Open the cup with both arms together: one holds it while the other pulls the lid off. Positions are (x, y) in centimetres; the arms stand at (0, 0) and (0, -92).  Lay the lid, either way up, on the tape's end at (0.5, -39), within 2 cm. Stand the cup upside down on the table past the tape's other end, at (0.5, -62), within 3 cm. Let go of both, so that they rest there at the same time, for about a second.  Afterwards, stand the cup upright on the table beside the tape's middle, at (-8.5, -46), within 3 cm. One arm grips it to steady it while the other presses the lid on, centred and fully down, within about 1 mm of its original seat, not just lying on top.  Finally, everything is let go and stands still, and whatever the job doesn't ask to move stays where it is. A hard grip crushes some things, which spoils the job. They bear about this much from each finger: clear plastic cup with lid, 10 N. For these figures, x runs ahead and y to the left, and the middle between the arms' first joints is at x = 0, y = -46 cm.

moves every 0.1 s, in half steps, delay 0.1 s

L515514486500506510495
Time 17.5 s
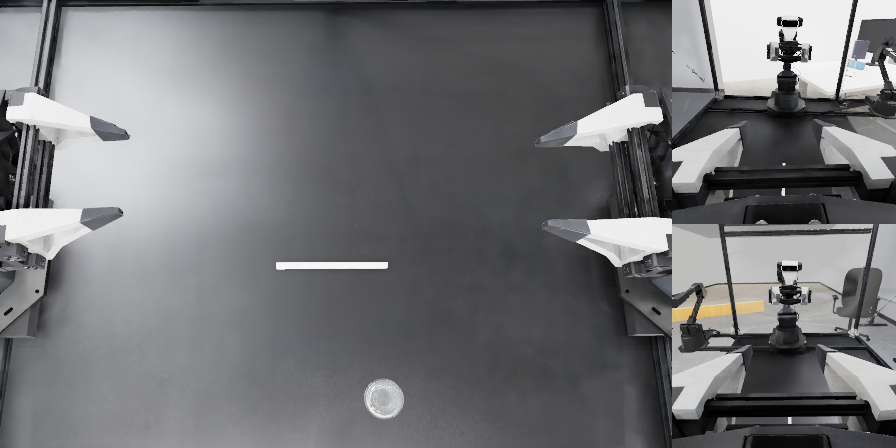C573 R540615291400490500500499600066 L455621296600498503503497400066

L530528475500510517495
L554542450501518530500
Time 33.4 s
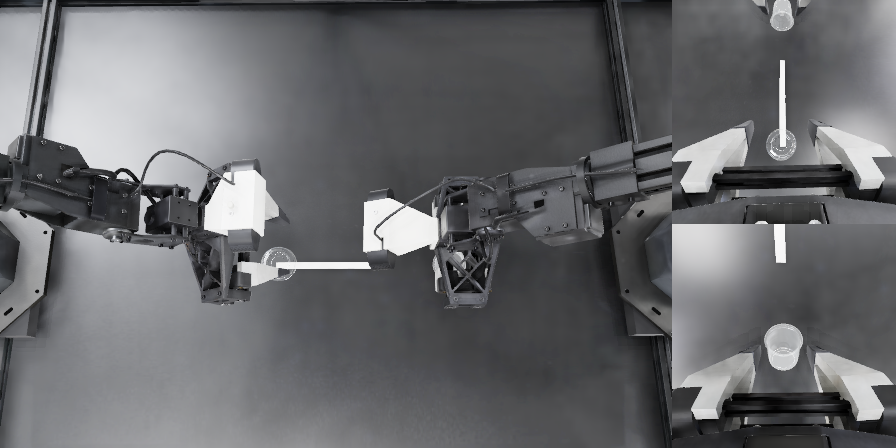C573 R536693294500600500501500600047 L483679294569572500500500400057

R500502500500500500495
R500502500500500500495
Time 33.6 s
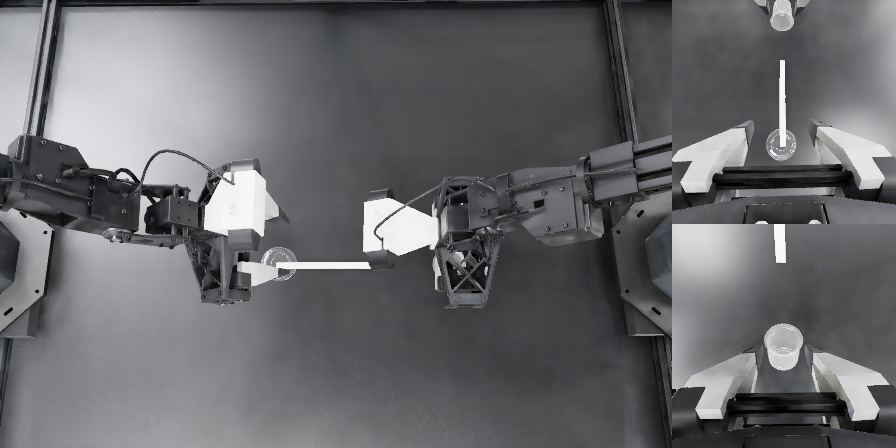C573 R536693294500600500501500600043 L483679294569572500500500400057

R500502500500500500495
R500502500498500499495
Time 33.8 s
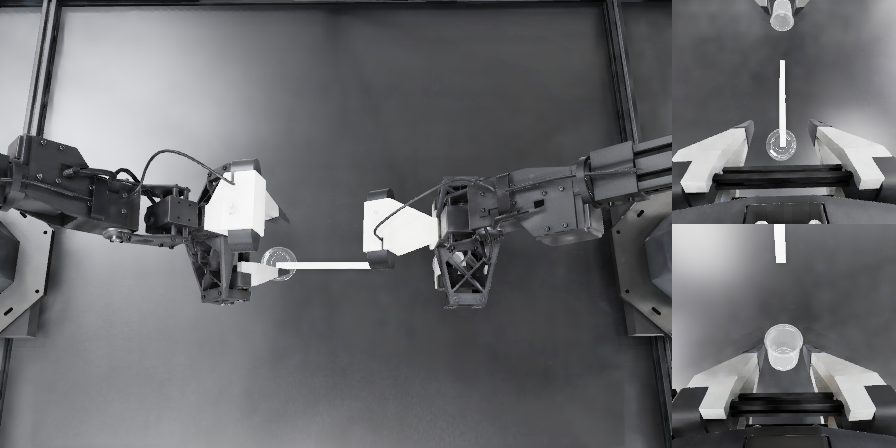C573 R536693294500600500501500600040 L483679294569572500500500400057

R500500500500500500495
R502500501500500500495
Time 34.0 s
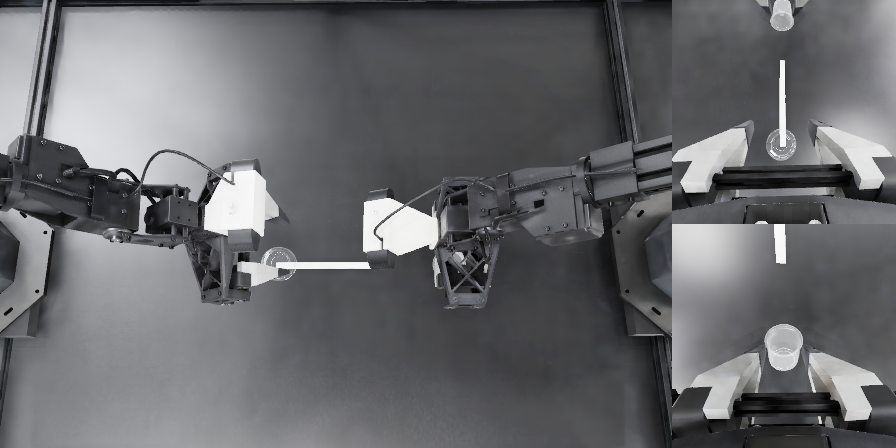C573 R536693294500600500502500600036 L483679294569572500500500400057

R502500501500500500495
hold
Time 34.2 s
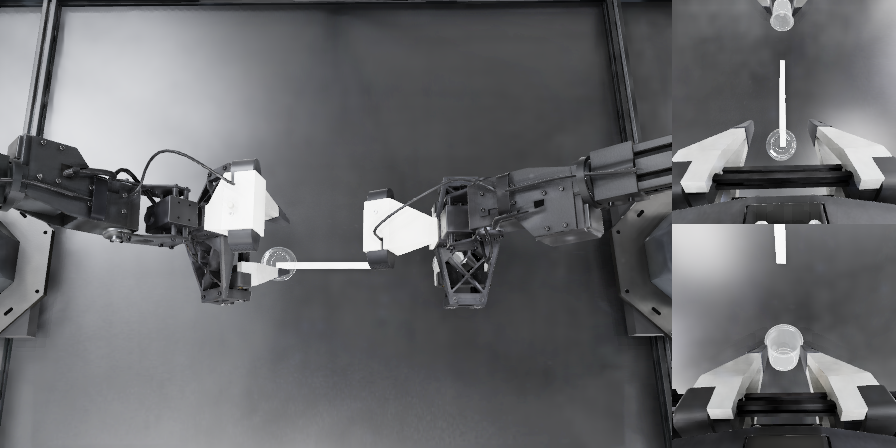C573 R536693294500600500502500600033 L483679294569572500500500400057

hold
hold
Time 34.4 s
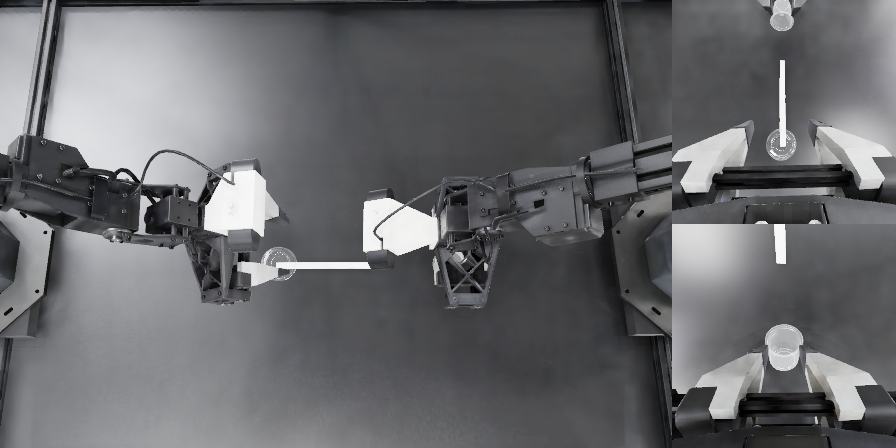C573 R536693294500600500502500600032 L483679294569572500500500400057

hold
R500482500500500507495 L503492500500500493500
R500460500501500516495 L506486499500500486500
R496432499500500532495 L511478495500500476500
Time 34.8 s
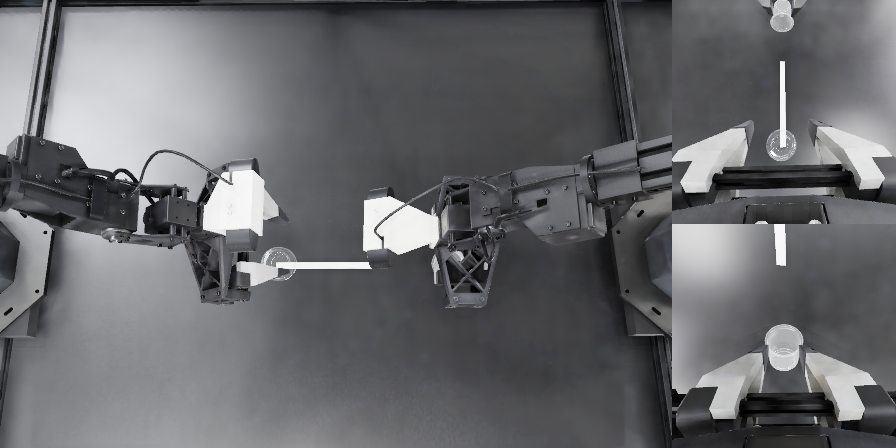C573 R535691294497600500502500600031 L483678294571571500500500400057

R493416500501500544508 L516468494500502466500
R486410500503500556500 L522460493499502456500
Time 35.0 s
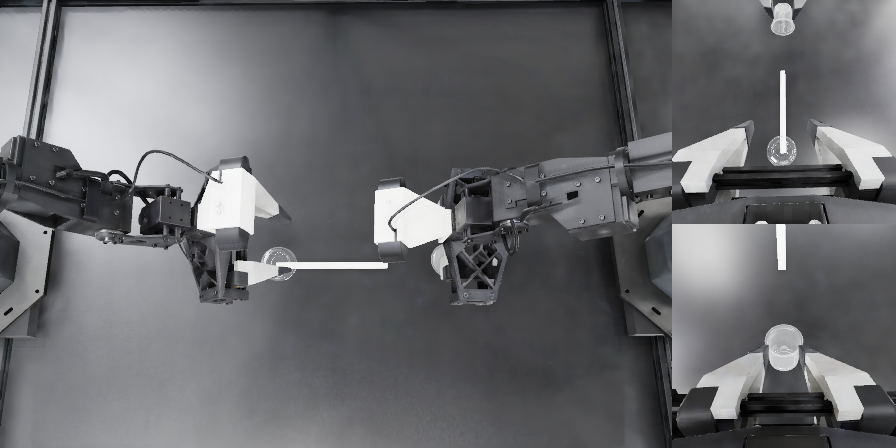C573 R534684294486599501501500600030 L484676294576565501500500400057

R480412498502500563500 L526456491500502451500
R475422497500498566500 L527452492499502446500
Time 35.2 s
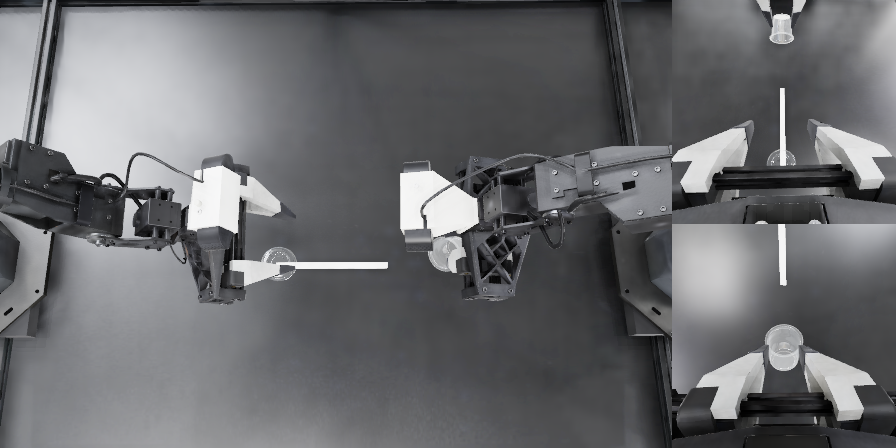C573 R532676294468595501501499600030 L487672294585553500500501400057

R471432497501498569500 L526458491499502446500
R468446497501500569500 L527462492500502444500
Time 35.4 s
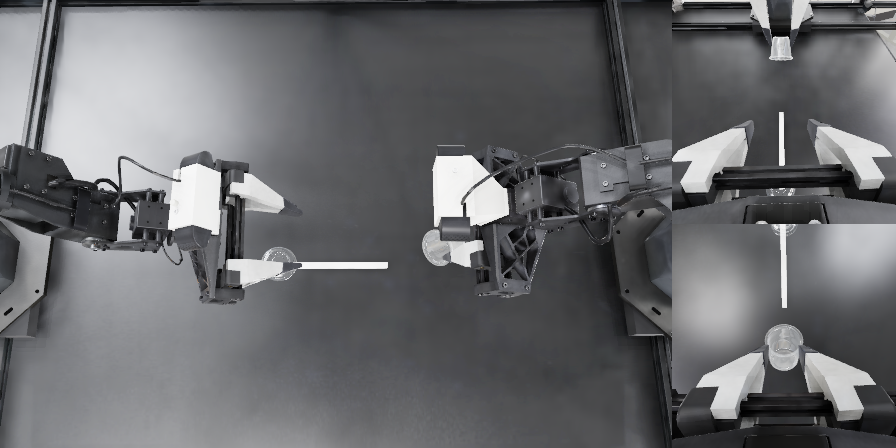C573 R530668293449586501501499600030 L489667293593537500500501400057

R463452496501500569500 L526464491499502443500
R463458496501498569500 L526466491497502444500
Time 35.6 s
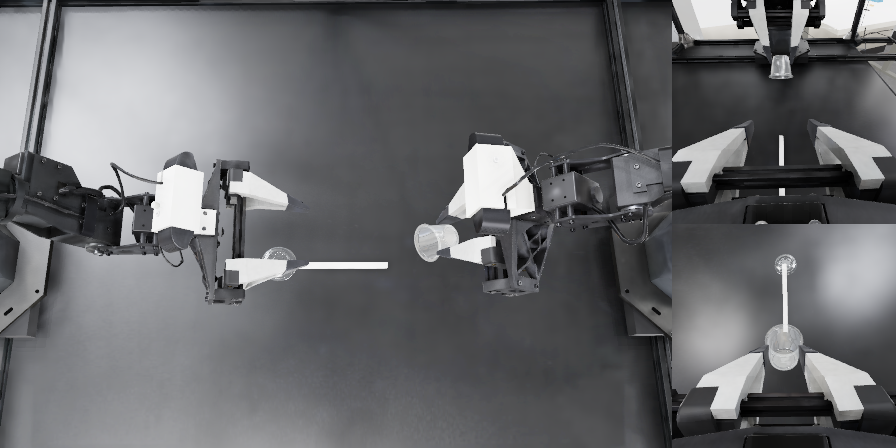C573 R527663293431573501501499600030 L492662293598520500500501400057

R462460495501498569500 L527468490497502444500
R460466494499498568500 L530470492499502446500
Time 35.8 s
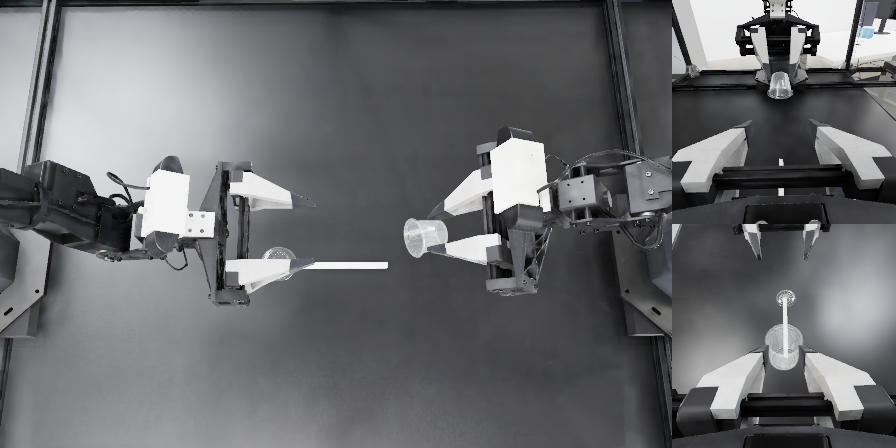C573 R523658293417556501501499600030 L494659292600502499499501400057

R460474494499498568500 L533470491497502444500
R463482496499498560500 L531478495498502450500
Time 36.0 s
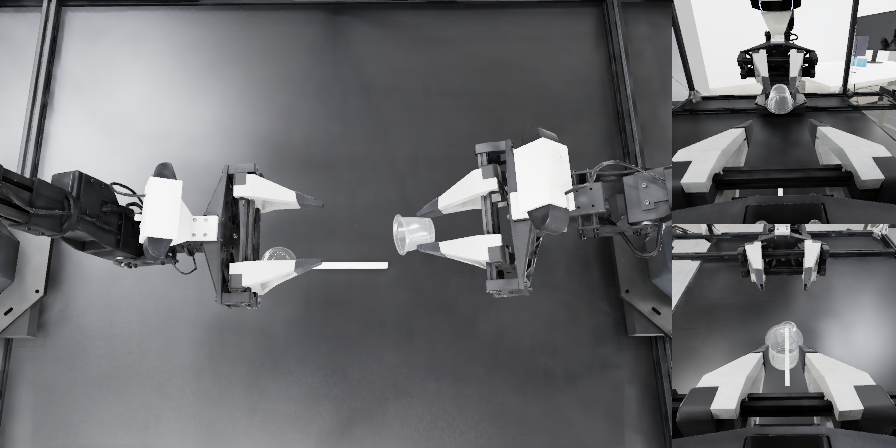C573 R520654293407537501500499600030 L497655292599485499499501400057

R468488497501498554500 L528482495498502457500
R477494498500500542500 L522492496499502467500
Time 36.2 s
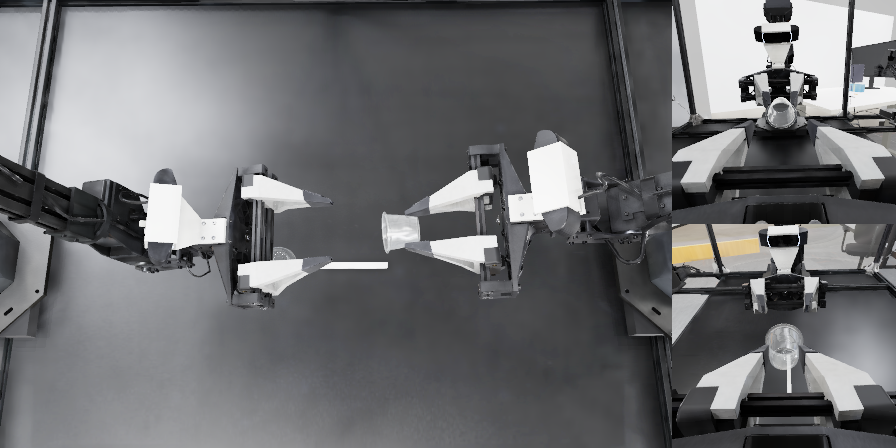C573 R516652292402518500500500600030 L499653292595470499499501400057

R483500500500500532500 L519496497498502474500
R491506499500500517500 L512502496499502487500
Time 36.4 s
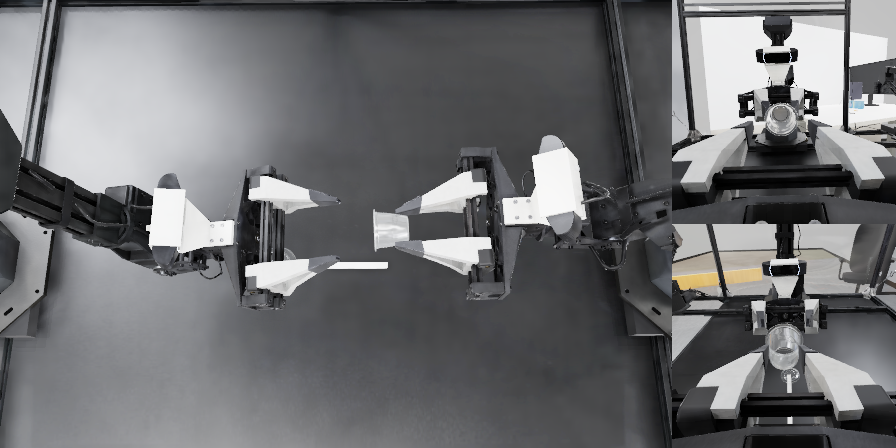C573 R514650292400505500500500600030 L501651292592461499499501400057

R498508499500500507500 L507506497
R501508498 L504508498
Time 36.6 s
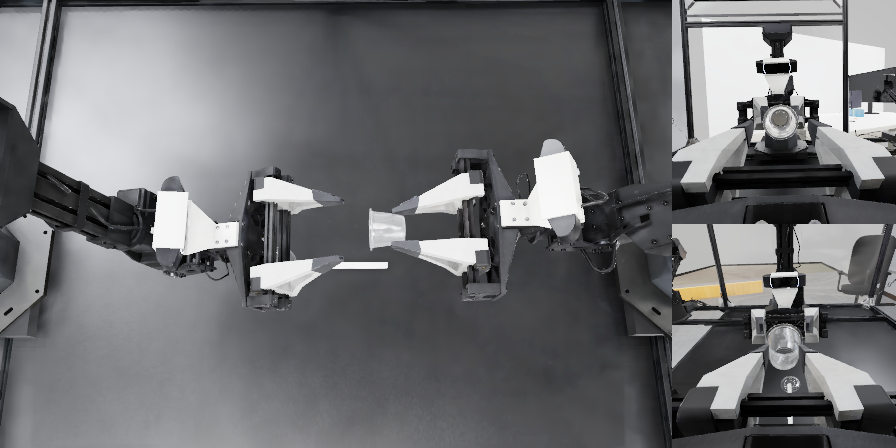C573 R513650292400499500500500600030 L502651291590457499499501400057

R502510497 L504506498
R502512497 L504506498
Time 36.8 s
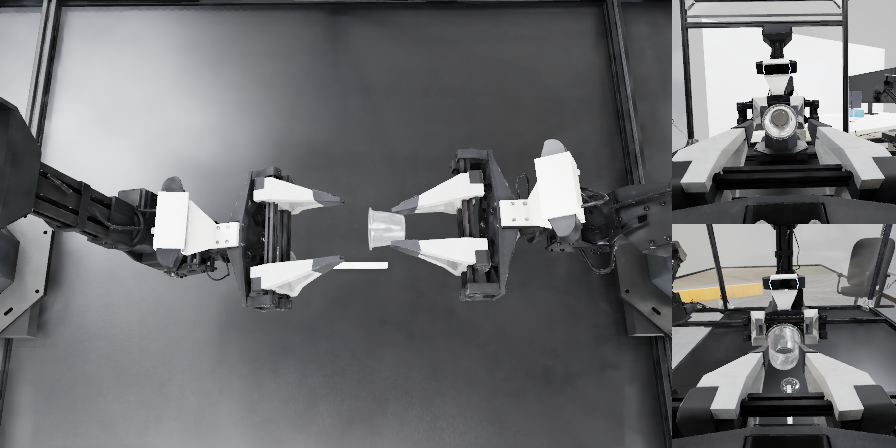C573 R513650293400499500500500600030 L502651291590457499499501400057

R502510497 L504506498
R502506497 L503506500
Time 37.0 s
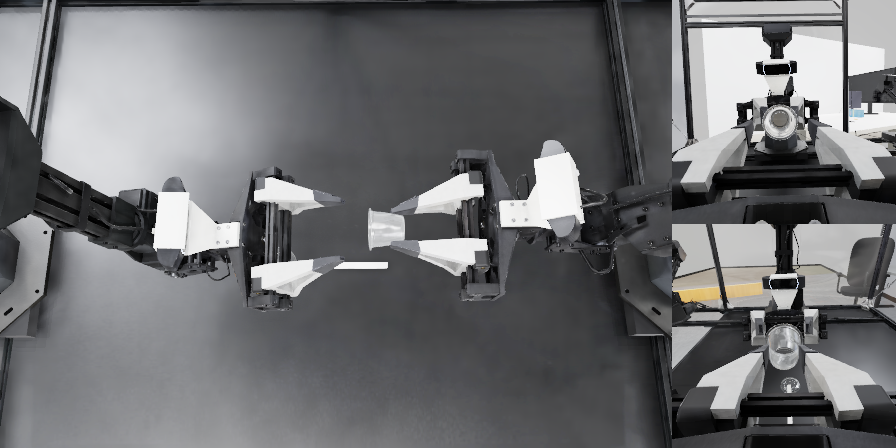C573 R513650292400499500500500600030 L502651291590457499499501400057

R503504500 L503504500
R503506500
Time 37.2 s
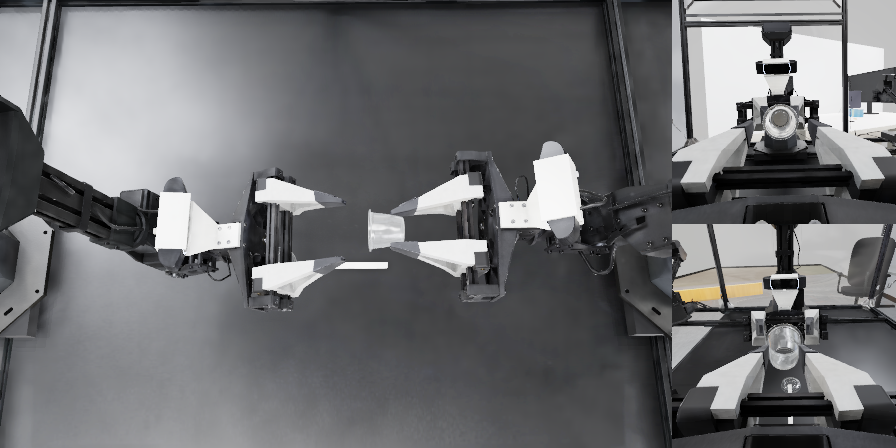C573 R513651292400499500500500600030 L502651291590457498499501400057

R501504498
hold
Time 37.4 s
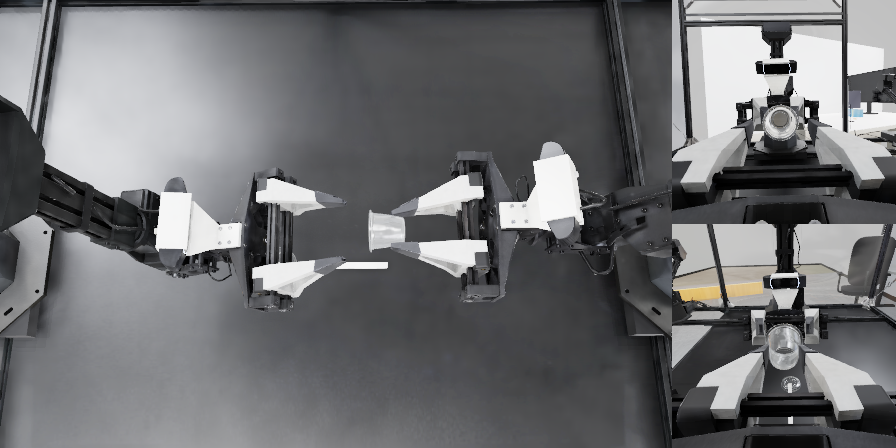C573 R513651292400499500500500600030 L502652291590457498499501400057

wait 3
L510498500
L521496498
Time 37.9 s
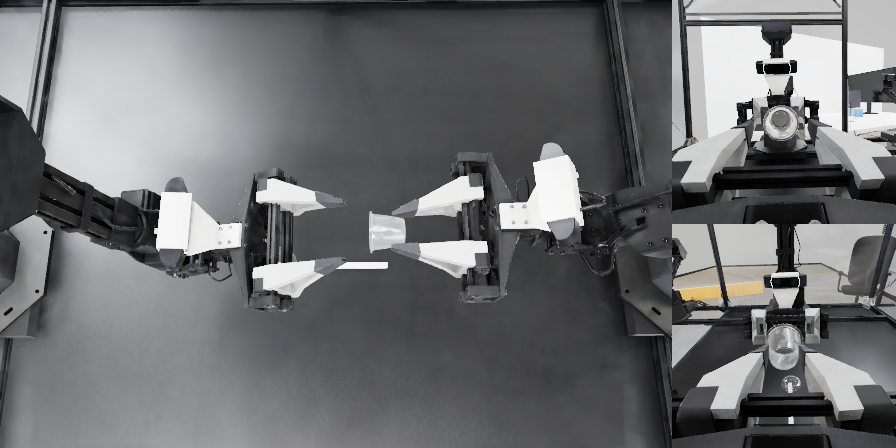C573 R513651292400499500500500600030 L502652291590457498499501400057

L527498500
L533498499
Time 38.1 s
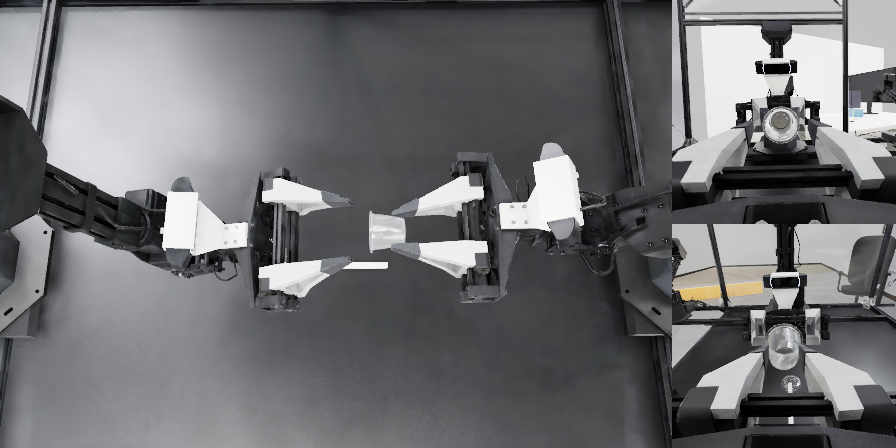C573 R513651292400499500500500600030 L504651291590457498499501400057

L527498497
L522498496
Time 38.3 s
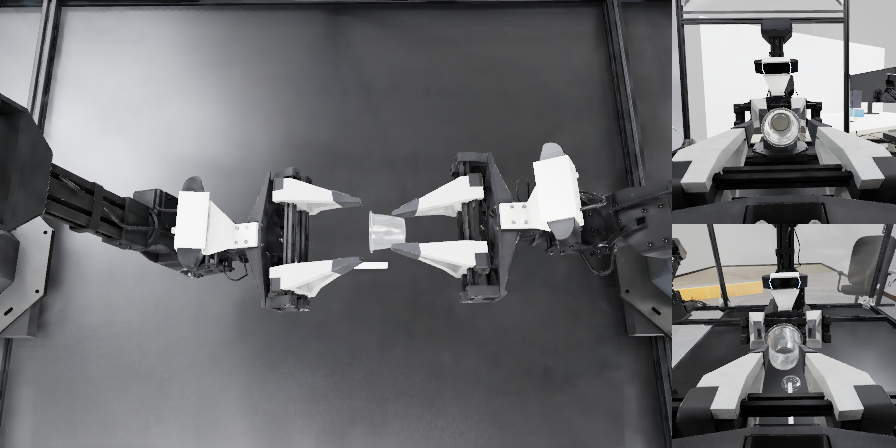C573 R513651292400499500500500600030 L507651291590457498499501400057

L513500499499500502495
L506500499500500500495
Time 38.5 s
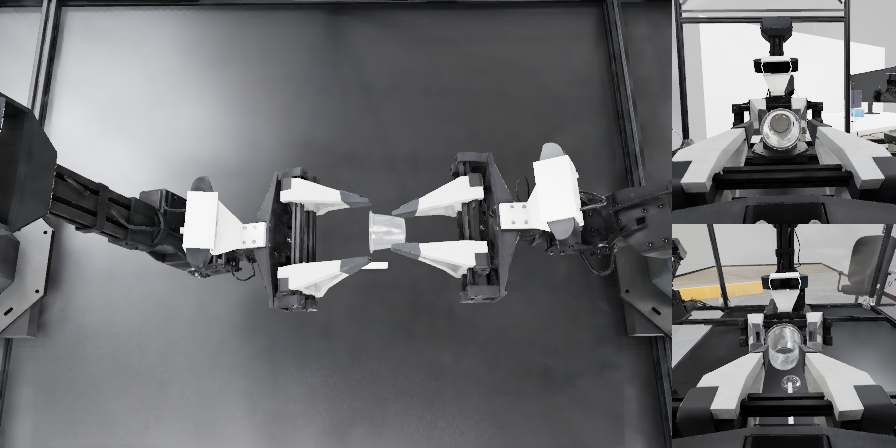C573 R513651292400499500500500600030 L509651291590457498498501400056

L501498498500500500495
L500498500500500500495
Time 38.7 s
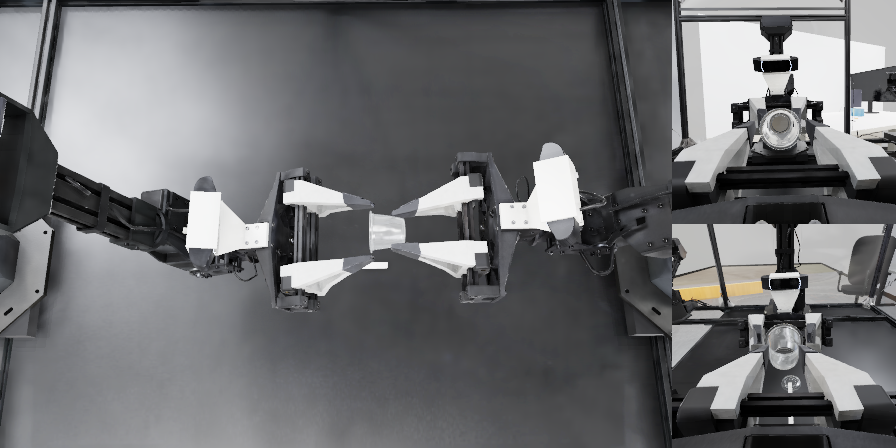C573 R513651292400499500500500600030 L509651291591458498498501400053

L498496499500500500495
L500496497500500500495
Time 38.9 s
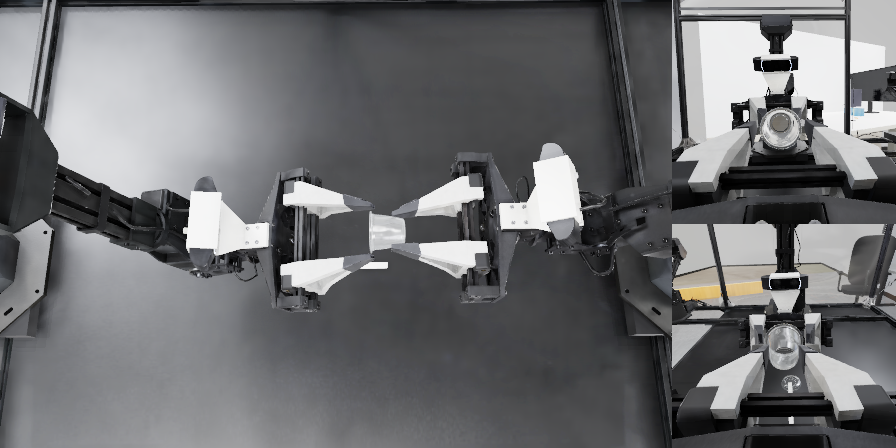C573 R513651292400499500500500600030 L509652291591458498498501400049

L500494497500500497495
L500496500500500497495
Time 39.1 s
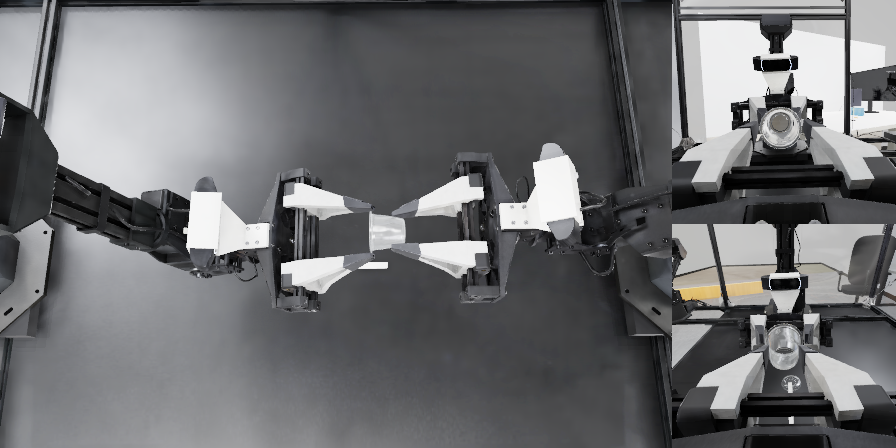C573 R513651292400499500500500600030 L509652291591458498498500400046

L498496499500500500495
L500498500500500500495
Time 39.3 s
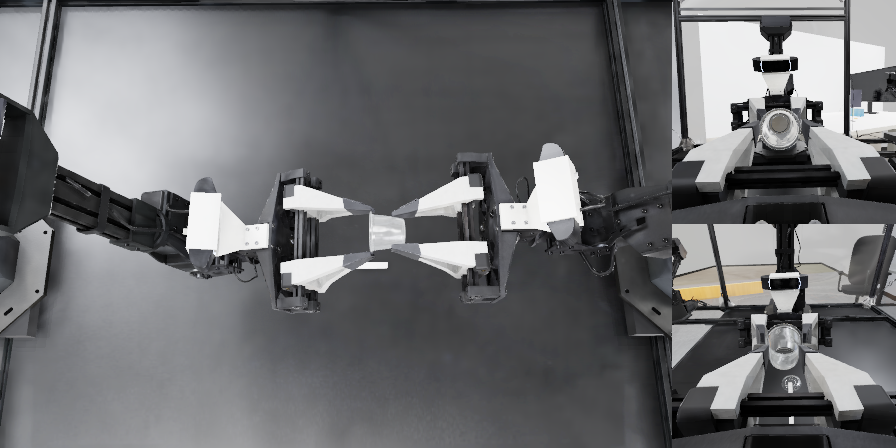C573 R513651292400499500500500600030 L509651291591458498498500400043

hold
hold
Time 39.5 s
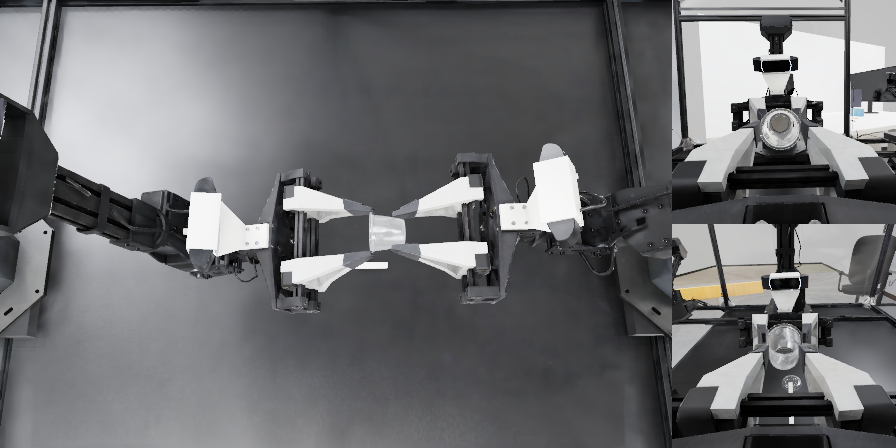C573 R513651292400500500500500600030 L509651291591458498498500400042

hold
R500500503500500500520 L500498500500500500495
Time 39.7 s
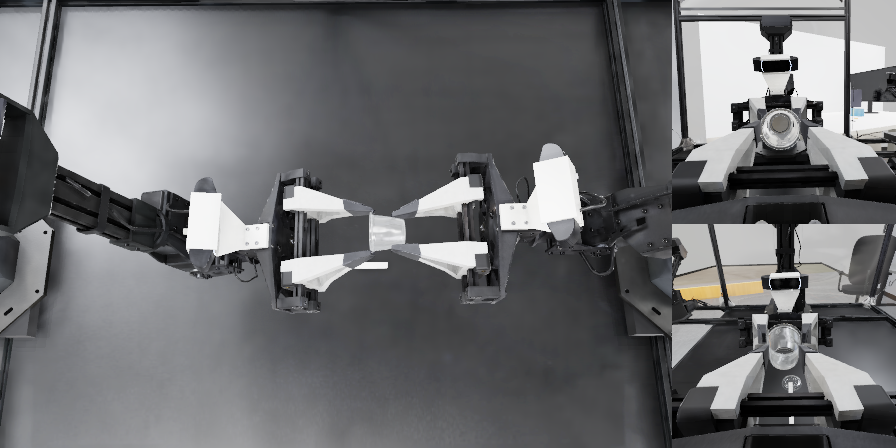C573 R513651292400500500500500600030 L509651291591458498498500400041

R500500503500500500520 L500498500500500500508
R500500503500500500512
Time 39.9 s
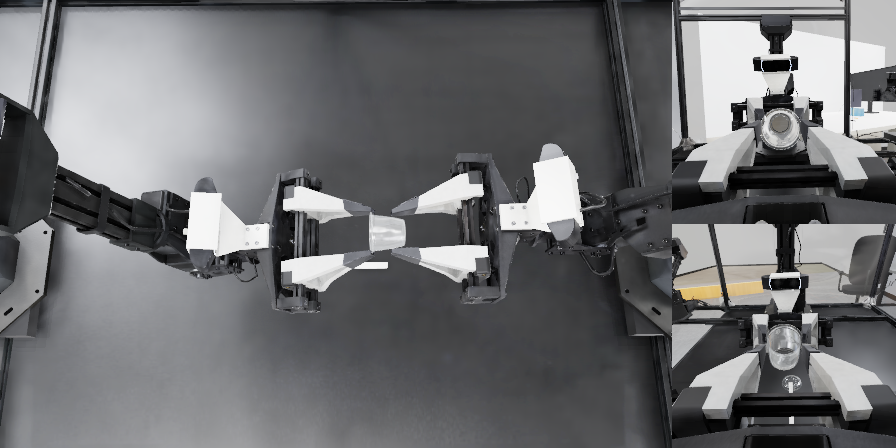C573 R513651292400500499499500600043 L509652291591458498498500400041

hold
hold
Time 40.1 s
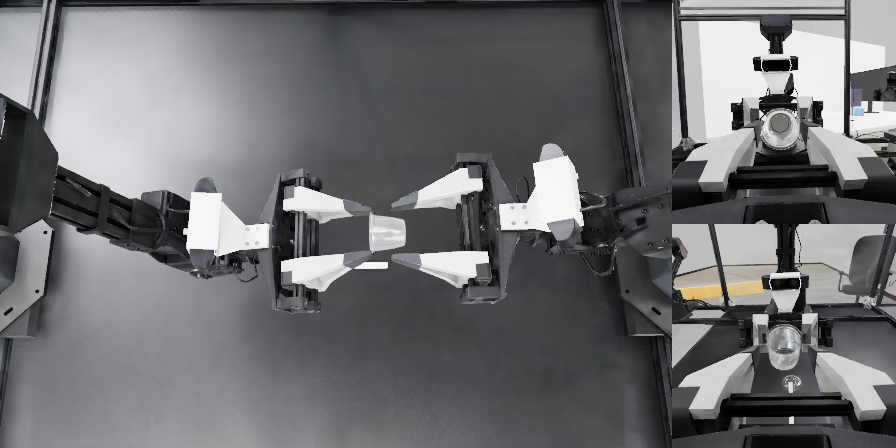C573 R513651292400500499499499600049 L509652291591458498498500400041

L499496502
hold
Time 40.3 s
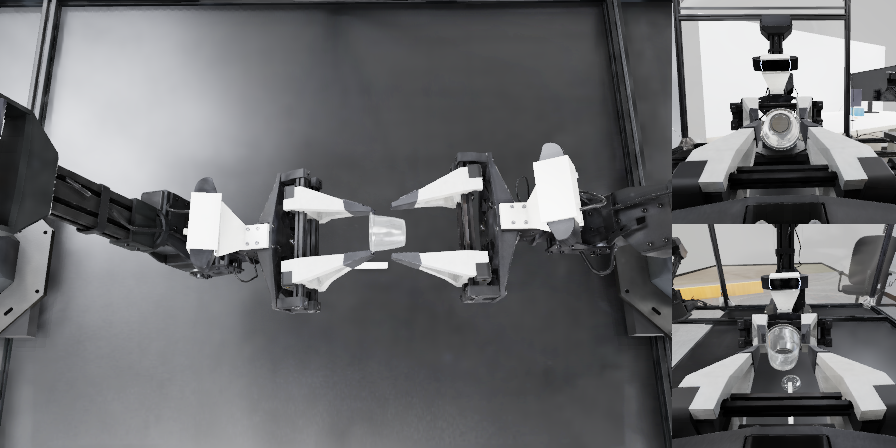C573 R513651292400500500500499600050 L509652291591458498498500400041

R516500499 L482498502
R533500499 L464500502
R548500497 L455506495501502513500
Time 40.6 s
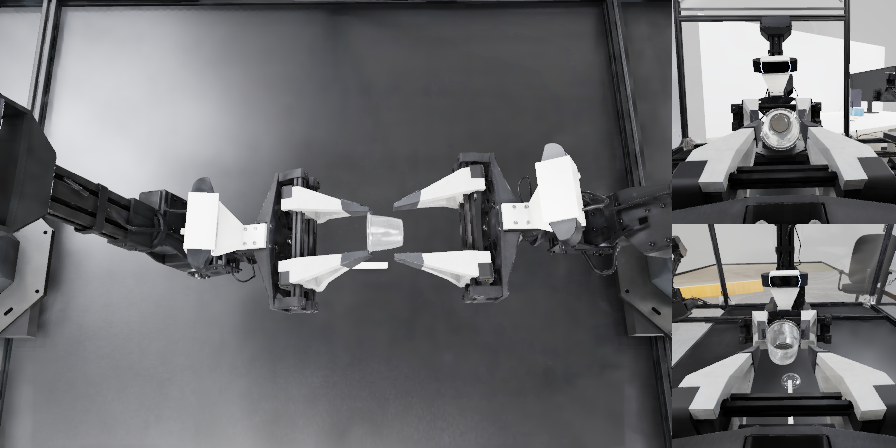C573 R515652292400500500500499600050 L508651291591458498498500400041

R556502493501500498500 L452516488500504527500
R534526472499502487500 L466526476501506547500
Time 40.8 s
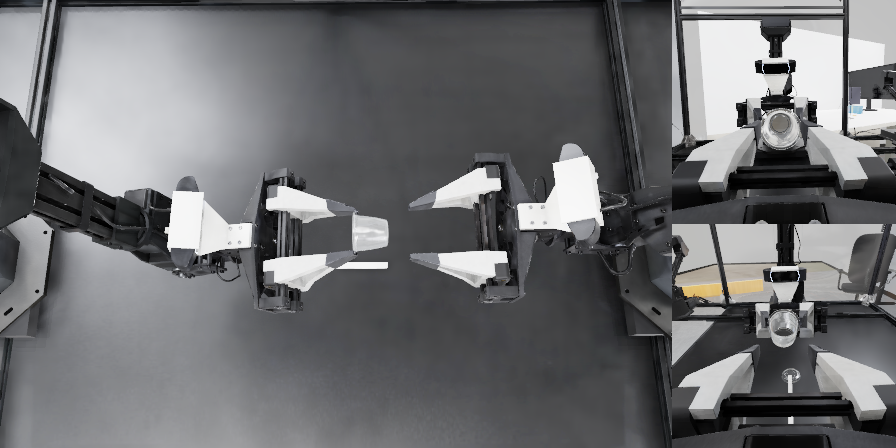C573 R519652292400500500500500600050 L504652290592462498498501400041

R508550450500504478500 L476536468504508561500
R483568430499504470500 L484542464505508569500
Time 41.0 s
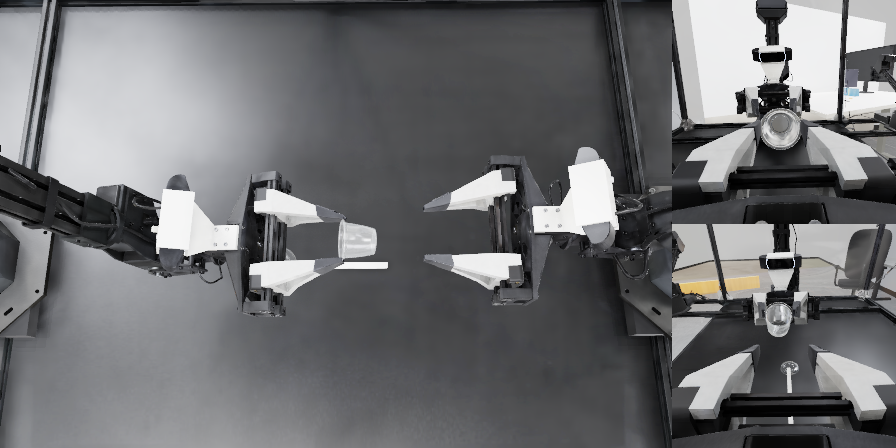C573 R522654290400504502502500600050 L502653288597475496496501400041

R469572429497506469500 L484548464506508572500
R458570434498508472500 L486548464506508572500
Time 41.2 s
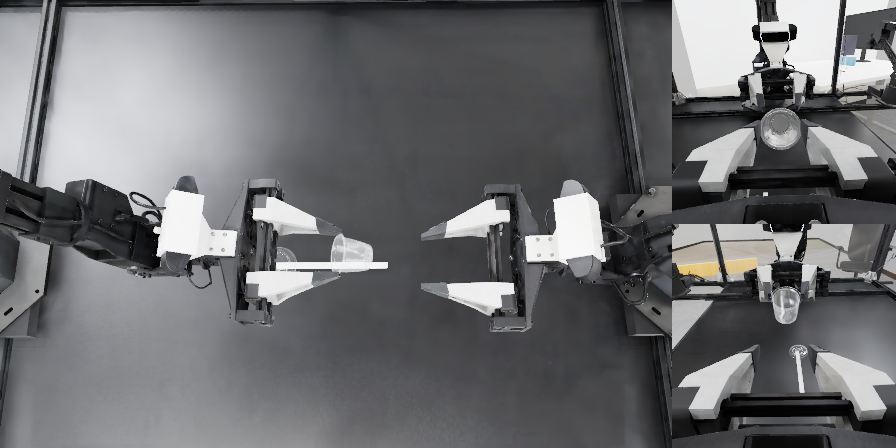C573 R521661284401514503503499600050 L501656285600496493493500400041

R455572439497510473500 L485550465507508573500
R455574446496510478500 L490548466508510572500
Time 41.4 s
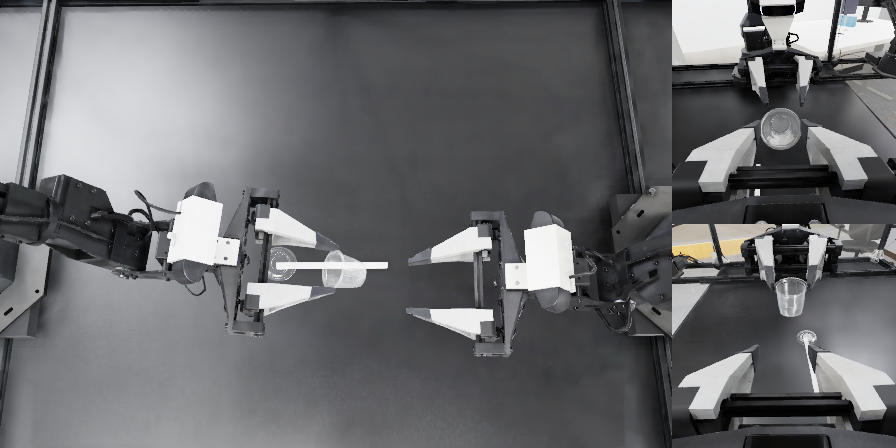C573 R517667279403523506506499600050 L499660282598519491490500400041

R453576452497508481500 L494544467510510570500
R456570465499506487500 L495552465510508570500
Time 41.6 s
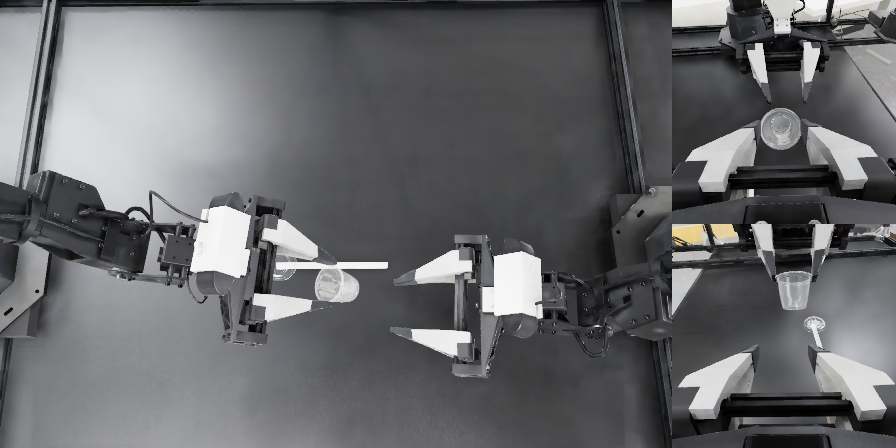C573 R514675275405531509509500600050 L498665279591540489488500401041

R461566472499504492500 L497556466511508568500
R468554480498502496500 L499570467511508568500
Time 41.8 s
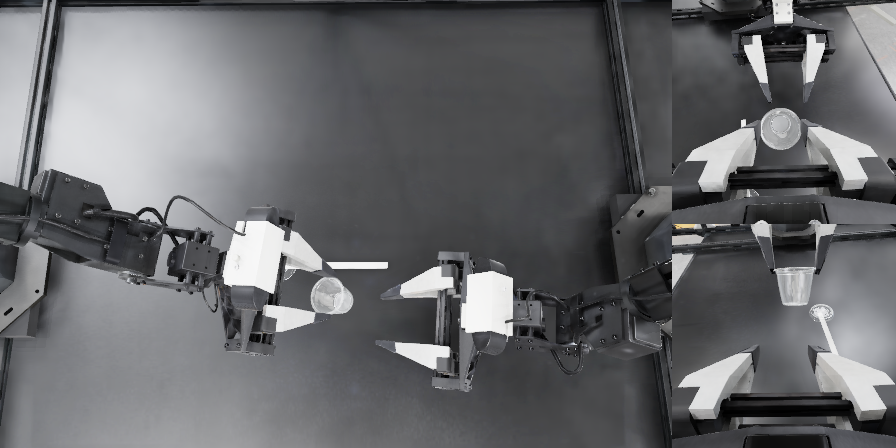C573 R511682273407535511511500599050 L497669276580559488485500401041

R471544485498502499500 L501588471512508570500
R476528486 L502596480510506558500
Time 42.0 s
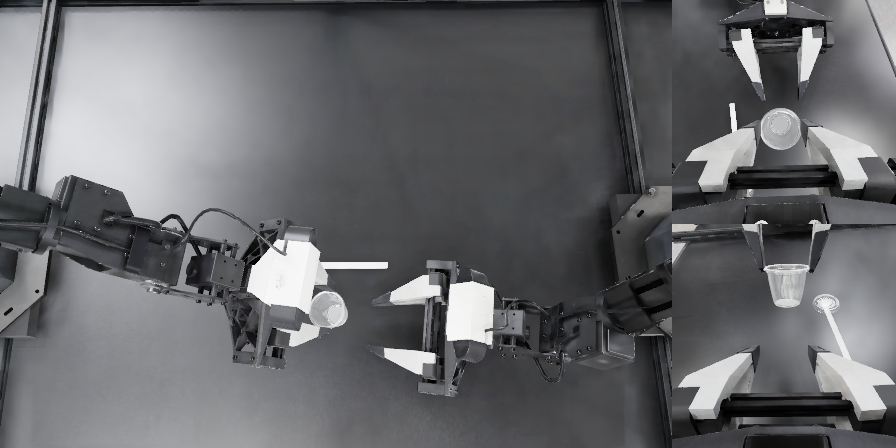C573 R508687272408538512513499599050 L496674273566574488483500402041

R481518489 L505598486510504546500
R485504490 L507580493507502529500
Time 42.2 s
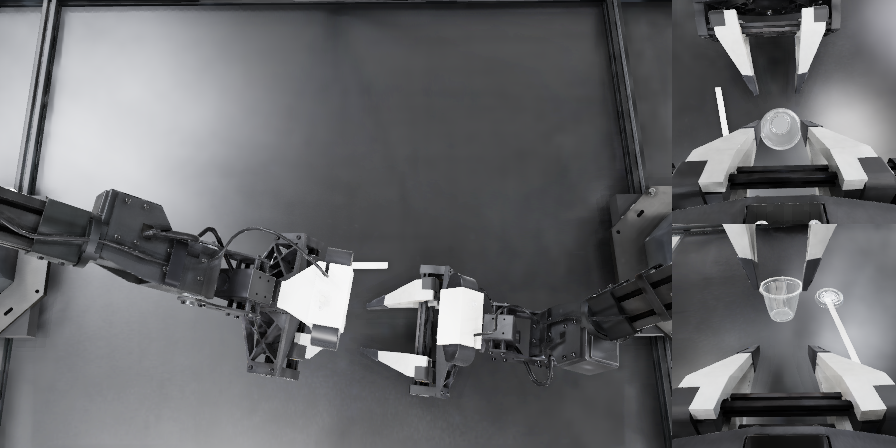C573 R507690272408538513513499599050 L496682272552585490481500402041

R487498491 L506560495503500519500
R490492490 L507536497503500510500
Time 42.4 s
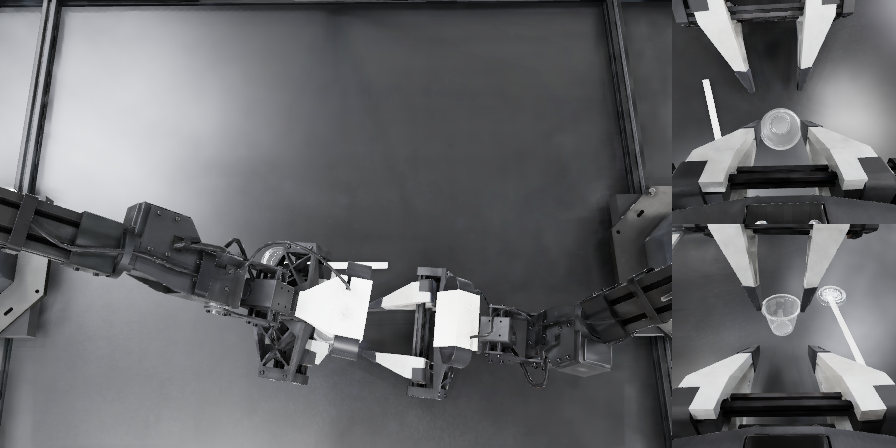C573 R507692272408538512513499599050 L496688271545589491481500402041

R491492491 L504520498
R492492490 L504512498
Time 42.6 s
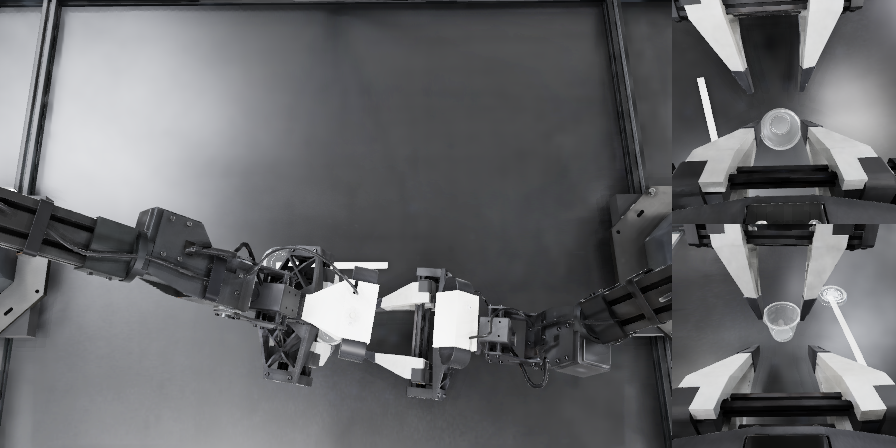C573 R507692272408538512513499599050 L496691271543590492481500402041

R492492490 L504512498
R493494493 L504510498
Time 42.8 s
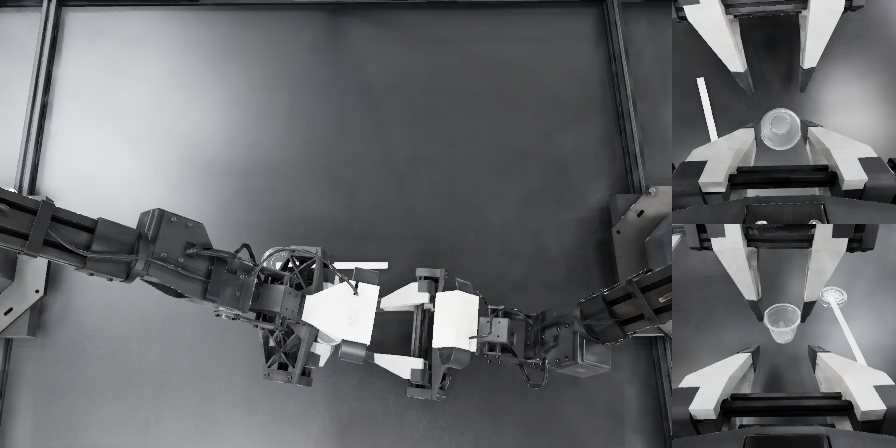C573 R506691271408538512513499599050 L496691271543590492481500402041

R496496495 L504510498
R498496496 L502508497
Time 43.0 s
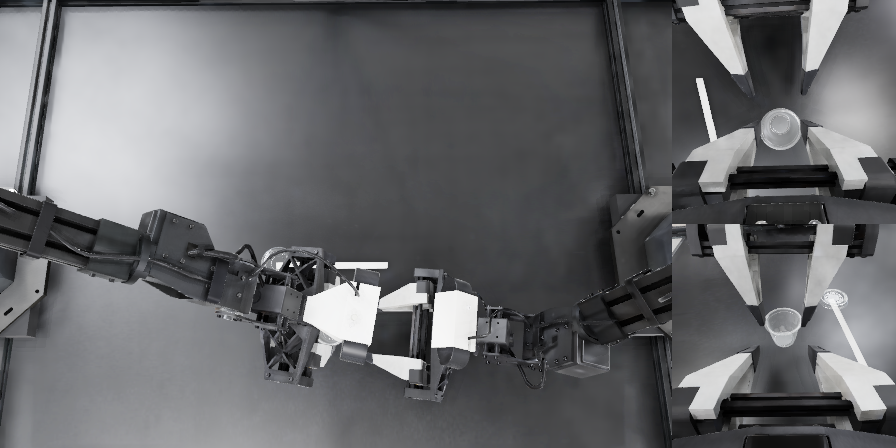C573 R506691271408537512513500599050 L497691271543590492481500402041

L503504500
hold
